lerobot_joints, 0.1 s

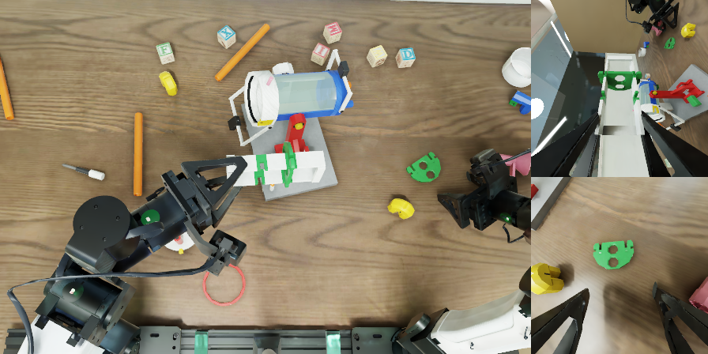R joints -44 105 50 -28 -42 -72, 296 -379 30, 53 41 -75, 53 -84 -9, 82. L joints -26 40 29 6 28 89, 229 50 299, 59 -80 -8, -9 3 -100, 50. Camera 40 33 856, 32 -3 -95, 0 -100 4
{"right_j1.pos": -44.4, "right_j2.pos": 104.9, "right_j3.pos": 49.7, "right_j4.pos": -27.7, "right_j5.pos": -41.8, "right_j6.pos": -71.6, "right_grip.pos": 81, "left_j1.pos": -26.4, "left_j2.pos": 40.1, "left_j3.pos": 29.2, "left_j4.pos": 6.0, "left_j5.pos": 27.7, "left_j6.pos": 89.2, "left_grip.pos": 49}

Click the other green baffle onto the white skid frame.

{"right_j1.pos": -50.4, "right_j2.pos": 102.5, "right_j3.pos": 40.1, "right_j4.pos": -13.9, "right_j5.pos": -61.0, "right_j6.pos": -76.1, "right_grip.pos": 82, "left_j1.pos": -26.4, "left_j2.pos": 40.1, "left_j3.pos": 29.2, "left_j4.pos": 6.0, "left_j5.pos": 27.7, "left_j6.pos": 89.2, "left_grip.pos": 8}
